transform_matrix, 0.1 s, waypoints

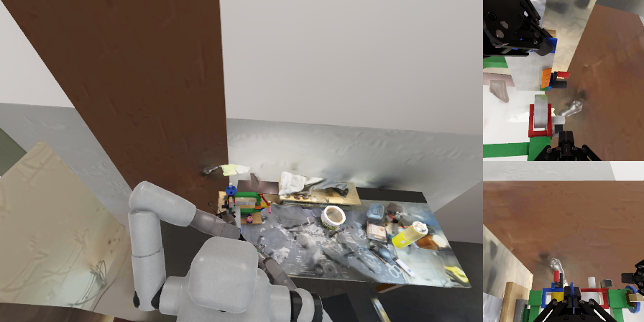R 341 26 122, 64 77 -1, 0 1 100, 2. L 391 61 220, 64 20 -74, -26 96 3, 0. Camera -102 -39 1193, 65 4 -76, 8 -100 2
right matrix: -0.767 0.004 0.642 0.341 0.642 0.011 0.767 0.026 -0.004 1.000 -0.011 0.122; gripper: 0.002
left matrix: -0.719 -0.263 0.644 0.391 -0.177 0.965 0.196 0.061 -0.672 0.026 -0.740 0.220; gripper: 0.000

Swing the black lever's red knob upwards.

right matrix: -0.754 0.004 0.657 0.350 0.657 0.012 0.754 0.026 -0.005 1.000 -0.012 0.122; gripper: 0.001
left matrix: -0.715 -0.264 0.647 0.390 -0.177 0.964 0.197 0.060 -0.676 0.027 -0.737 0.220
